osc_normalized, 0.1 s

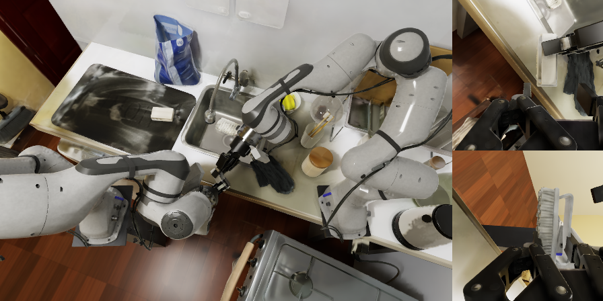R 79 21 120, -63 63 -46, -23 41 88, 34. L 9 22 181, 48 -24 -84, 42 -78 47, 62. Camera -245 -2 1070, 41 -1 -91, -2 -100 0

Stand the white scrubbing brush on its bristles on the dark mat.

[0.000, 0.000, 0.000, 0.000, 0.000, 0.000, 1.00, 0.033, -0.012, -0.052, 0.000, 0.000, 0.000, -0.39]
